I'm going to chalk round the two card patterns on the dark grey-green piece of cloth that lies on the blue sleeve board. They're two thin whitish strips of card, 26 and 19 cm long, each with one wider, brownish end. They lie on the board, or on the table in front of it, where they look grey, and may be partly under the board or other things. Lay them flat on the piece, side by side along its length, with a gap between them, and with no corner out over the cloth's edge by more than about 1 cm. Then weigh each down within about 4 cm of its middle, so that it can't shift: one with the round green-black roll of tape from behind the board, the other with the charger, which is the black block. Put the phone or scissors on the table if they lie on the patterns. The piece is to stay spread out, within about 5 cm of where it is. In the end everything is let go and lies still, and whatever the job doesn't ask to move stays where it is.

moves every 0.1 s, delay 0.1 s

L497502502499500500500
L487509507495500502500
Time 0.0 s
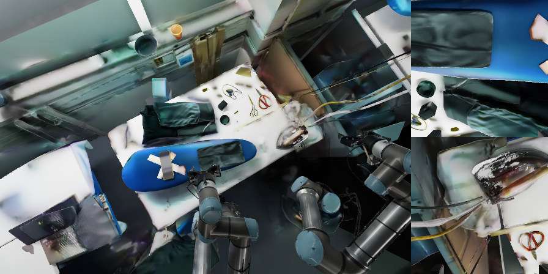C583 R677735283491587548402502478088 L497733243489586550402500478088

L471521514489499503500
L452534521483499503500
L430550524477499502500
L410566523473499500500
L393580516471499497500
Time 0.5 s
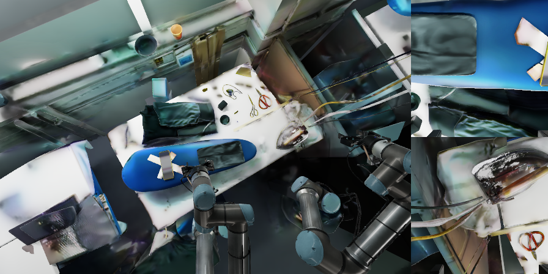C583 R677735283491587548402502478088 L484742249486592536403493478088

L413566510477499496500
L407573500478499493500
L406577490479499490500
L404581482480499488500
L425564483485499490500
